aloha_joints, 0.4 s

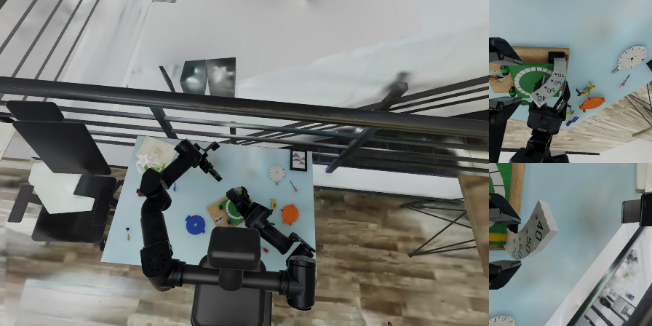R joints -10 -17 52 -109 -18 59 -28, 413 12 113, 72 22 -66, 55 -76 34, 48. L joints -68 27 -80 -56 43 61 -78, 459 132 210, -39 -65 -65, -58 -38 72, 42. Camera 72 -22 1427, 37 1 -93, 8 -100 2
[-1.189, 0.476, -1.395, -0.976, 0.750, 1.073, -1.369, 0.40, -0.183, -0.291, 0.904, -1.908, -0.317, 1.029, -0.489, 0.45]

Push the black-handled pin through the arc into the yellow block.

[-1.031, 0.833, -1.285, -1.456, 0.893, 1.199, -1.056, 0.41, -0.124, -0.379, 0.885, -2.107, -0.331, 1.121, -0.524, 0.47]
